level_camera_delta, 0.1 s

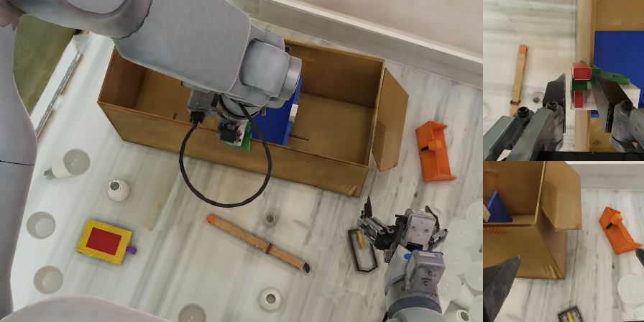R 274 975 233, 12 58 80, 99 2 -16, 101. L -27 969 355, -15 99 3, 25 0 97, 23. Camera 1211, 0 95 30, 100 0 0

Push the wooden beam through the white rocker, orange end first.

L500499500500500500505
